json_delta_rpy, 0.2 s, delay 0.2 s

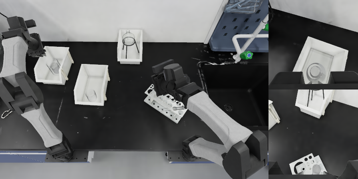R 283 -156 135, 68 32 -66, 44 -90 2, 42. L 464 450 177, 61 15 -78, 29 -96 4, 13. Camera -141 -31 827, 52 0 -86, 0 -100 0

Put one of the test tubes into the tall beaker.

{"right": {"position": {"x": -0.1, "y": 0.1, "z": 0.0}}, "left": {"grip": 0.18}}
